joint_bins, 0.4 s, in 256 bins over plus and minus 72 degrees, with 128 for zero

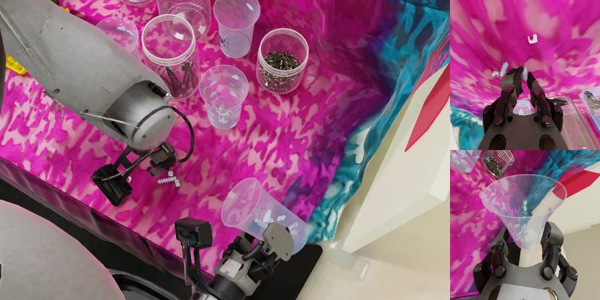R joints -106 -56 41 -108 -146 50 45, 300 -176 115, 99 -11 -12, 3 -61 79, 69. L joints -9 -87 53 -86 120 -30 19, 337 73 13, 0 0 -100, 33 94 0, 7. Camera 136 -182 946, 28 15 -95, 48 -88 0

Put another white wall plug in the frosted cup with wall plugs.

128 128 128 128 128 128 128 61 127 128 128 126 128 127 128 0
